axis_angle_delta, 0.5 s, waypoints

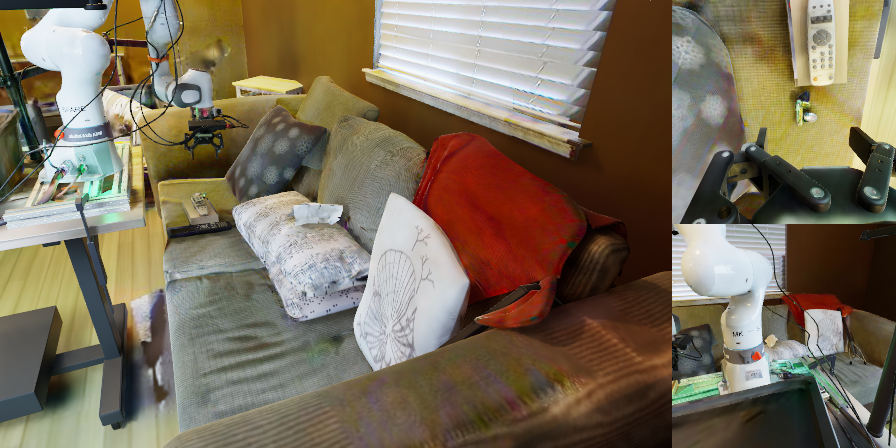R 333 334 -189, -8 4 -100, -100 3 8, 88. Camera 194 -1394 424, 33 81 -48, 92 -38 0

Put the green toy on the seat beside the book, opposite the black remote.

done
